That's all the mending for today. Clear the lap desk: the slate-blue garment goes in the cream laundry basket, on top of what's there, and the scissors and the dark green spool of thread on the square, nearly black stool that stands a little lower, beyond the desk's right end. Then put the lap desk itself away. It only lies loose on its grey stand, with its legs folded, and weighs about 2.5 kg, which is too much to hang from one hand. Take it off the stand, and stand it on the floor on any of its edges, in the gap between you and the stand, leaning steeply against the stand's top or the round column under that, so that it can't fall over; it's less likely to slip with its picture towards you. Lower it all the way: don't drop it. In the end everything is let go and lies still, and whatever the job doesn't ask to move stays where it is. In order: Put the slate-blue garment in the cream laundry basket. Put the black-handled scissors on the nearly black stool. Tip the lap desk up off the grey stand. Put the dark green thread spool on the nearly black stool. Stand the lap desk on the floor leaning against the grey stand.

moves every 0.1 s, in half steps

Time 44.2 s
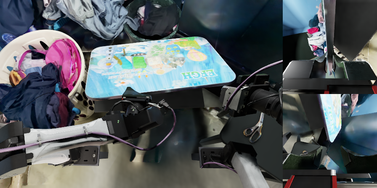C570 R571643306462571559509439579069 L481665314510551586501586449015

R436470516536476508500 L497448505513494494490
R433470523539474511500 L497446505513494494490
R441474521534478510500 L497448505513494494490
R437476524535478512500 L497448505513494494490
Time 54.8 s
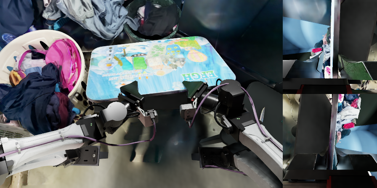C570 R532669319422539549489414550019 L489664316560535572503589454046

R497448507504504509490 L523524492494512491460
R497450507504504509490 L520504500497506486478
R497450505504504509490 L521496502499504484485
R495450505504504509490 L521498502499506484485
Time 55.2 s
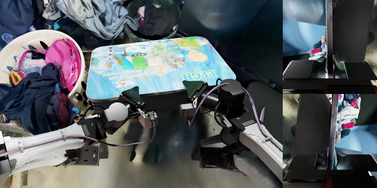C570 R532669319422539549489414550019 L489667314561539569500587451015

R495450505504502511490 L518496501499504486485
R495450505502502512490 L516496501499504486490
R494450503502502512490 L516496501499504486490
R494450503502502512490 L516496501499504486490
R494450503502502512490 L516496501499504486490
R494450503502502512490 L516496501499504486490
R494450503502502512490 L516496501499504486490
R494450503502502512490 L516496501499504486490
R494450503502502512490 L516496501499504486490
R494424491496504511490 L514466489492504487490
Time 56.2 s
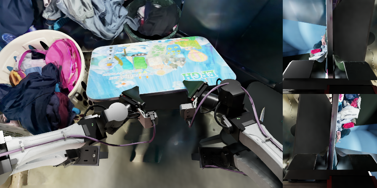C570 R532669319422539549489414549019 L489667315561538570500588452015

R496398478489506508490 L512436479485504486490
R498372466481508508490 L509406470477504488490
R500360457477508508490 L506390458472504489490
R502360447471508507490 L503382451468504490490
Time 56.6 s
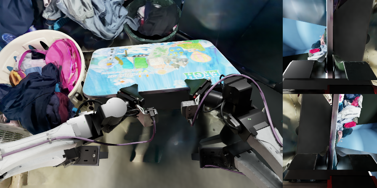C570 R532657315424545547488419557019 L489656313561543567502583444015

R503360440469510508490 L501376441464504490490
R506364432465512507490 L504380432461506489490
R508370425463512507490 L507384426459508485490
R512390421454514506485 L507388428463512485490
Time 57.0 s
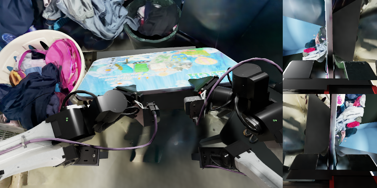C570 R531640308426553541487429569016 L488641305560555558504570429015

R509394429459514508484 L506394434465512484490
R504398434461516507484 L503398440465512486490
R502400436461518507490 L500400443467512486490
R497400440461518509490 L496400446467514486490
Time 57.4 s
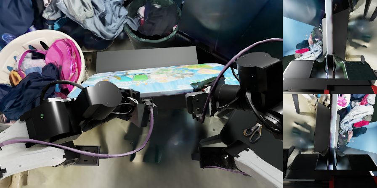C570 R530628300427561531487444582016 L487630298562564546504555417015

R493398442463518511490 L492398447468514483490
R490400445466518512490 L489400449470514481490
R486400446468518514490 L486398448472514479490
R484400446472516515490 L484398448478516478490
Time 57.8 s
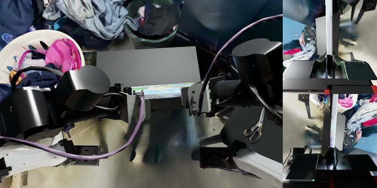C570 R526619293429568519488461591016 L483621292562571532504538407015

R483398450477516517490 L485396450481514477490
R481400455483516517490 L483398452485514476490
R482400461489516518490 L484398458491512475490
R488406468495516519490 L490406467499512474490
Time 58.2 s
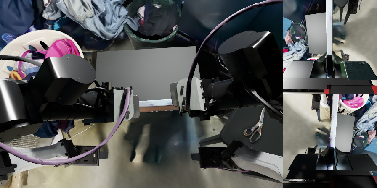C570 R521613285431572506488480597016 L478615283562577517504518402015

R494412479502518520490 L498412476507510472490
R503428485504518522490 L505428483509510472490
R507440484504518522490 L511440484509510472490
R512458486502520520490 L516458485507508472490
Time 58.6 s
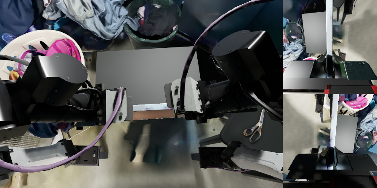C570 R519612282432573503488484598016 L476613280562577513504514401015

R513474483501520518490 L516472485505508473490
R512494488501518518490 L516494487505508475490
R513500492506516519490 L517504493509506472490
R512504498510516522490 L518510499513508471490
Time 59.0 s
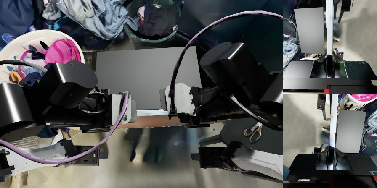C570 R519622280435576499490493599016 L476622278560580508504507400015

R511506502515516524490 L517514505517508470490
R510510508517516523490 L516520509517508472490
R510514510516516521490 L515524514518508474490
R510494512516516521490 L513502514520508476490
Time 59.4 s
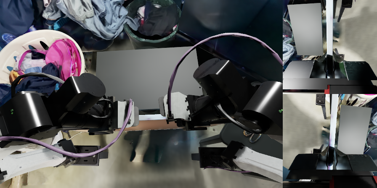C570 R519635280436577499490494599016 L476635278560580507503506400015

R509496515518516519490 L513504518520508476490
R509502517518516519490 L514512520520506478490
R509502517518516519490 L514512520520506478490
R510508519517516517490 L514518522519506480490
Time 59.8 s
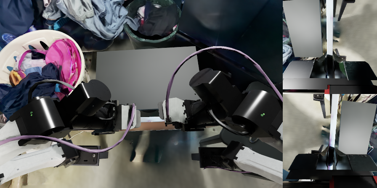C570 R520645280436577499491493599016 L476645279560580506503506400015

R510512521517516515490 L514522522519506480490
R508516523519516513490 L513526524519506482490
R509522525518516511490 L511532526519506484490
R507524527518516511490 L511536528519506484490
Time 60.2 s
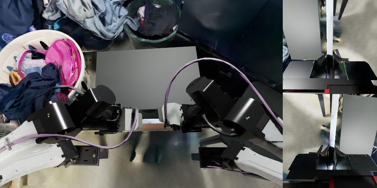C570 R520656280436577500492493599016 L477656280559580506502506400015

R508530531518516509490 L511542528520504486490
R507506529516516509490 L511518526520504486490
R507508529518516509490 L511520528518504488490
R508516531518516507490 L510528531519504490490
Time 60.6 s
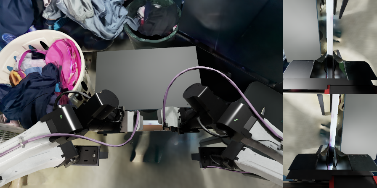C570 R521668281437578502492492599016 L477668281559580506501507400015

R509536535518516507490 L511546535519504492490
R508518533515516505490 L510530531517502491490
R509520535517516503490 L510534533517502493490
R509528539516516501490 L511544535517502495490
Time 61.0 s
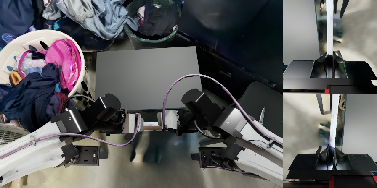C570 R521678282437578503493490599016 L477678282560580507500509400015

R509550539516516499490 L509562537516502499490
R507534539514516499490 L507546535514500499490
R503536540514514499490 L505548536514500499490
R502540542514514499490 L503554536516500499490
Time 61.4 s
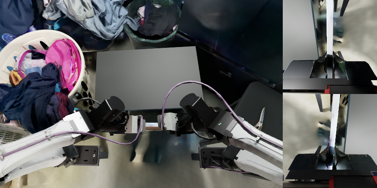C570 R522689282438579504494489599017 L478688283559580506499509400015

R502556544514516499490 L503570540516500501490
R502536542514516499490 L503552538516498499490
R502538542514516499490 L503554536516498499490
R500542543514516501490 L501560536516498501490
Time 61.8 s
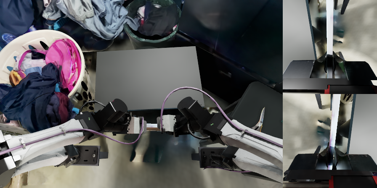C570 R523699283440580505494489599017 L479698284559581506498509400015

R498560545514516501490 L499576539516498501490
R498540543513514502490 L499556537516498501490
R496540545513514502490 L496556535516496499490
R496546545515514503490 L496562535516496501490
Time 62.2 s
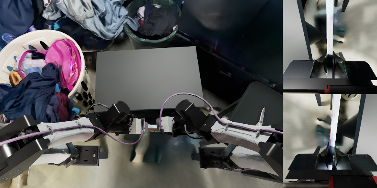C570 R523711284441581505494489599017 L479711285558581505497509400015

R496564543513514504490 L497578537516498501490
R496542542513514504490 L496554533516498501490
R492540542513514506490 L494554532516496499490
R494546542515514505490 L492560532516496499490
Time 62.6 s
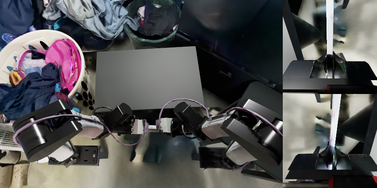C570 R524722284443582505494490599017 L479722286556582505497508400015

R494558542513514506490 L494572534516496499490
R493540540513514506490 L496552531516496497490
R493528540513514506490 L493540530516496497490
R493522540513514506490 L493534530516496499490
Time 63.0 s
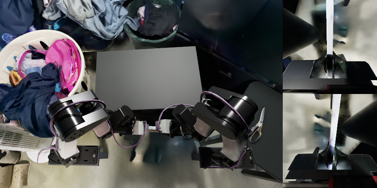C570 R524732285443582505494489599017 L479732286557582506497509400015

R493524538513514506490 L493534530514496499490
R493518538511514506490 L493528530514496499490
R491510540513514506490 L493522528514498499490
R491506538511514506490 L495516527514498499490
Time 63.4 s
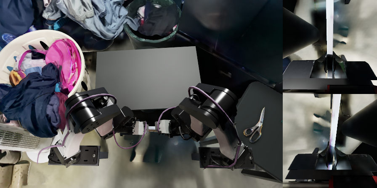C570 R524737286443582506494489599017 L479738287556582506497509400015

R492504536511514506490 L495514525514498499490
R492502536511514506490 L494514523512496500490
R492502534511514506490 L494514523512496500490
R492502534511514506490 L494512523512496500490
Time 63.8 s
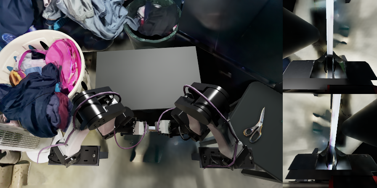C570 R524741286443582506494489599017 L479741288556582506497509400015

R492496534511514506490 L494506521512496500490
R490490534511514506490 L492500522512496500490
R492486534509514506490 L492496522512496500490
R492486534509514506490 L492496522512496500490
R492486534509514506490 L494496521512496500490
R490486534509512506490 L493496520512496498490
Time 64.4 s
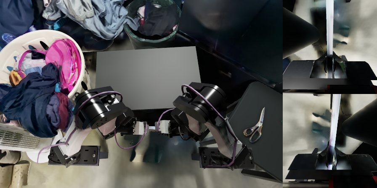C570 R524741287443582507495488599017 L479742288556582507497510401015

R492486532509512506490 L493496520512496498490
R491488528509512506490 L493496516510496498490
R491488520507510505490 L496496513508498499490
R492490514503506506490 L497496507
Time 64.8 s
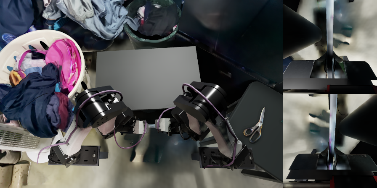C570 R524741290443581512499484599016 L479742290556582511498514401015

R493492505
R494494501
R494494501
R496496501
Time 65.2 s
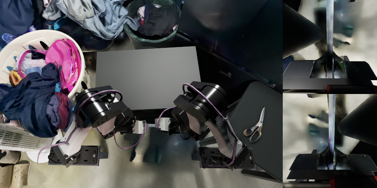C570 R523740290443581513500484599015 L478741291556582512499515401015

R496496499
R496496499
R496502499 L502506498
R496508501 L502512498
R496514501 L502516500
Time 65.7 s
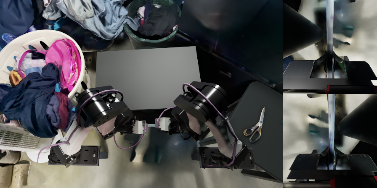C570 R523741290443581513501484599015 L478742291557581512499515401015

R496520499 L502520500
R496524499 L500522498
R496526501 L497524496
R496526499 L499524496
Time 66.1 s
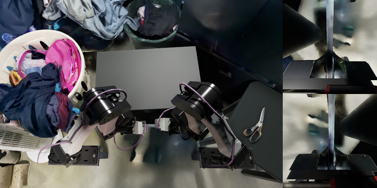C570 R523743290442581513501484599015 L478745291557581512500515401015

R496526499 L500524498
R496526499 L500524498
R496526499 L500522498
R496526499 L502522500
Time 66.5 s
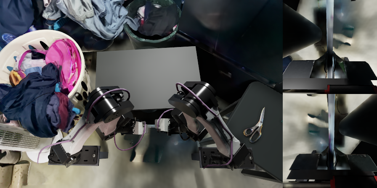C570 R523746290442581513501484599015 L478748291557581513500515401015

R496526499 L502522500
R498532500 L500528498
R502538498 L500532498
R500500500500500500490 L500500500500500500490
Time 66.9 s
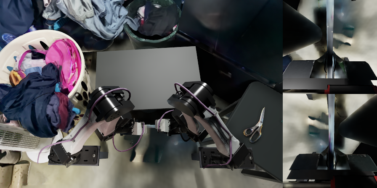C570 R522746290439578513500484599015 L477748290558580513500516401015

R500500500500500500490 L500500500
hold
hold
R498502502500500500528 L502502502500500500514
R498502502500500500528 L502502502500500500510
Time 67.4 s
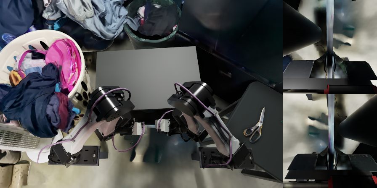C570 R521745291438577514500482598029 L477748291558580515501518402020

R500502502500500498524 L502502502500500500508
R509512492495500495500 L502504491494502501500
R514516487493502493500 L502506487492502499500
R514518487493502493500 L499506484490502502500
R512516488493502493500 L499506484492500501500
R513486483493502493500 L497506486492500501500
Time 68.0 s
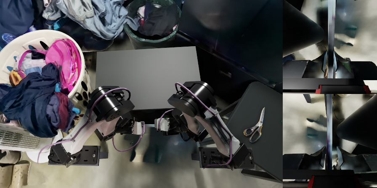C570 R520744292437576516500480598041 L477748292558580517501520402025

R513456481493502493500 L497506486492500501500
R511432482495500495500 L498506488492500501500
R507418484495502497500 L499502492499500508500
R516426477492502491500 L498500498507498515500
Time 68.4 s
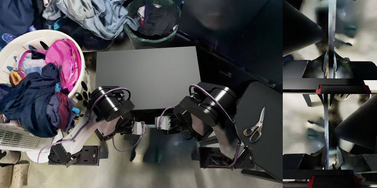C570 R519731293435574517501478598042 L477748291557580515500518402025

R521436472490502490500 L495496505513498518500
R532440464487502486505 L495492517522494520507
R539446460485502484505 L495488529528490521507
R545450459485502483500 L497486537530488521505
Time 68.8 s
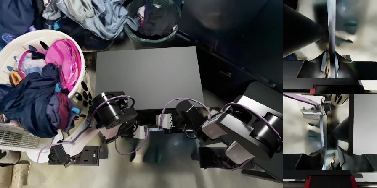C570 R519718293433572518501476597046 L477748289552584516496521402031

R552452460485502483508 L494486542532486520500
R559456458482502481508 L492486546534484520500
R556456461483502483506 L492484546534484518500
R553448466485500484509 L491486549534484520507
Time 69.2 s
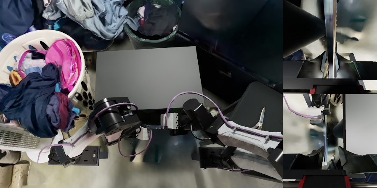C570 R524704290435574519503477597055 L477748291543586528496533406033

R547440469485498486509 L488486547534484520507
R543438470486496488506 L486488545532484520505
R543436468486496488509 L484488544534482520505
R542436466486494488509 L479490542533482522500
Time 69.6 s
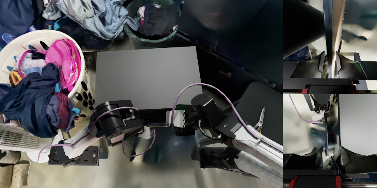C570 R529694290436575519504478597064 L477747295536585539498542409040

R540436466486494490506 L478492537531482523500
R531458470488494492500 L473496540533482524505
R519484470489494494500 L469498540538480528505
R511502472489494494500 L464504545540478529510
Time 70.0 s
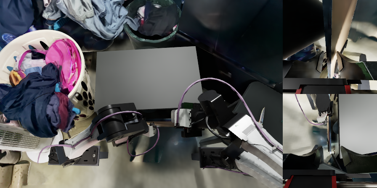C570 R533686288439577517503481598069 L478745302527579554500556417048

R505500481491496498500 L456510547538476532508
R500496488496496499500 L446512549536478530514
R499494492 L440514548534480528510
R497492494 L445510533525486524506
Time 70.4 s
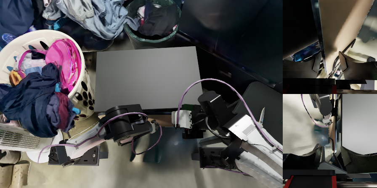C570 R534687286440579514502484599069 L476747308516573567501568427063

R496492499 L454508535522488518510
R496492501 L466502537521490514510
R498496500 L470506538521492512507
R498496500 L471504528516494511500
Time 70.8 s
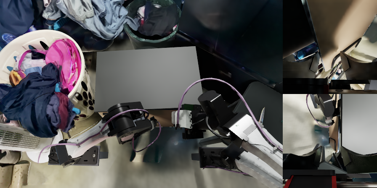C570 R534686286439578514501484599069 L474748312511568573501573431073

L472504524512496510509
L473504519510498510509
L473508517508498511506
L473510517508498509500
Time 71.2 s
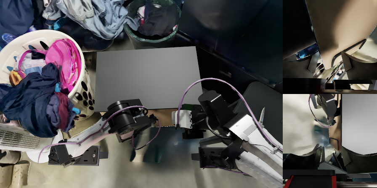C570 R534686286439578514501483599069 L473748316510566575501575434082

L472512515506498509500
L476510515505498507500
L481508510505498507500
L485508505503500507500
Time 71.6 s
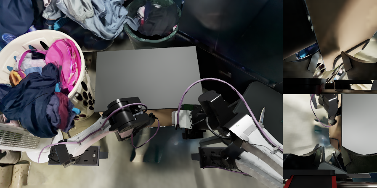C570 R534686286439578514501483599069 L472748318509565576501576435082

L484508501503500507500
L482508499503500507500
L482508499503498506500
L484508499503498506500
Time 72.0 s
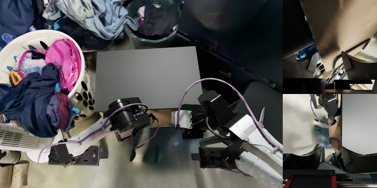C570 R534686286439578514501483599069 L471749317508565576499576435082

L488502502
L493498503
L496496503
L498496502
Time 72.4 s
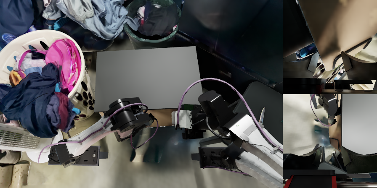C570 R534686286439578514501483599069 L470749318507564577499577436082

L498498500
hold
hold
L501480496
L501460492
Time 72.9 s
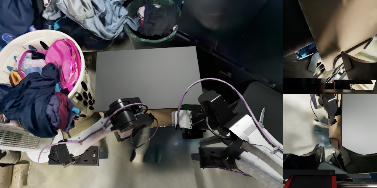C570 R534686286439578514501483599069 L470749318507563577499577436082

L510454466
L523454439
L527468438
L519478425
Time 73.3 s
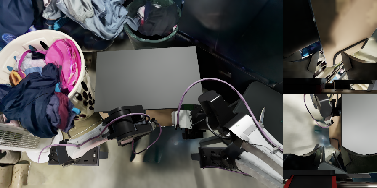C570 R534686286439578514501483599069 L475744311510562577498578437082

L506480422497494505500
L502478424497492505500
L505468420497492505500
L510462421498490502500
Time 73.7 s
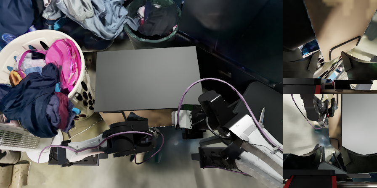C570 R534686286439578514501483599069 L477742299510564577497577436082

L508460433500490502500
L505438438500490502500
L496416444501490506500
L495384452501490508500
